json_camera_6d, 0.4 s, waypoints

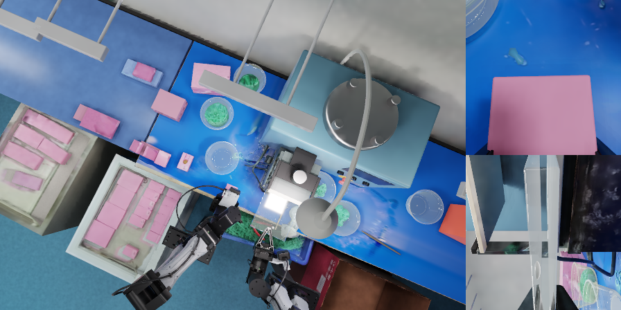R 128 276 1001, 29 -95 10, 1 11 99, 8. L -17 163 1119, 23 -53 82, 92 39 0, 45. Camera 1174, 0 -10 -100
{"right": {"position": [0.128, 0.276, 1.001], "rotation": [0.958, 0.282, -0.045, 0.015, 0.109, 0.994], "gripper": 0.008}, "left": {"position": [-0.017, 0.163, 1.119], "rotation": [0.322, -0.753, -0.575, 0.920, 0.393, 0.001], "gripper": 0.045}}

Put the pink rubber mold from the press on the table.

{"right": {"position": [0.129, 0.276, 1.001], "rotation": [0.959, 0.280, -0.045, 0.012, 0.116, 0.993], "gripper": 0.000}, "left": {"position": [0.000, 0.151, 1.133], "rotation": [0.293, -0.715, -0.635, 0.912, 0.408, -0.040], "gripper": 0.034}}
